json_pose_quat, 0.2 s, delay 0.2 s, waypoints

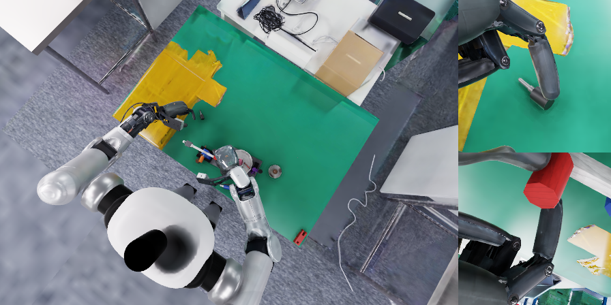R 343 35 154, 9 31 -95, 57 76 31, 18, tips 69 131 57, 54 126 141, 33 96 74, 11 104 76, -12 113 68. L 411 250 104, 0 -69 -73, -90 31 -29, 39, tips 50 -124 95, 3 -139 150, -10 -96 73, -31 -98 75, -50 -97 68. Camera 291 -68 1117, 11 7 -99, 59 -80 1
{"right": {"position": [0.343, 0.035, 0.154], "rotation": [0.007, -0.305, -0.938, -0.165], "gripper": 0.018, "thumb": [0.069, 0.131, 0.057], "index": [0.054, 0.126, 0.141], "middle": [0.033, 0.096, 0.074], "ring": [0.011, 0.104, 0.076], "little": [-0.012, 0.113, 0.068]}, "left": {"position": [0.411, 0.250, 0.104], "rotation": [0.198, 0.498, -0.785, 0.312], "gripper": 0.039, "thumb": [0.050, -0.124, 0.095], "index": [0.003, -0.139, 0.150], "middle": [-0.010, -0.096, 0.073], "ring": [-0.031, -0.098, 0.075], "little": [-0.050, -0.097, 0.068]}}

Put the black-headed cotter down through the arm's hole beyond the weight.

{"right": {"rotation": [0.006, -0.304, -0.938, -0.165], "gripper": 0.010, "thumb": [0.070, 0.131, 0.058]}, "left": {"position": [0.426, 0.250, 0.089], "rotation": [0.129, 0.492, -0.826, 0.242], "gripper": 0.045, "index": [0.003, -0.138, 0.150]}}
